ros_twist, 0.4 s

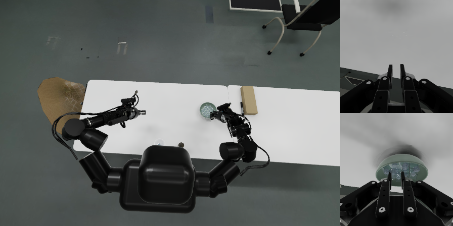R 482 -366 61, 51 26 -82, -44 90 2, 22. L 417 168 176, 38 -20 -90, 1 98 -21, 16. Camera 42 -32 1212, 34 0 -94, 4 -100 2

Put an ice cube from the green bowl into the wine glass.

right_twist: {linear: {x: -0.073, y: 0.112, z: 0.121}, angular: {x: 0.03, y: -0.02, z: 0.41}}
right_gripper: {position: 0.019}
left_twist: {linear: {x: 0.000, y: 0.000, z: 0.000}, angular: {x: 0.00, y: 0.00, z: 0.00}}
left_gripper: {position: 0.016}
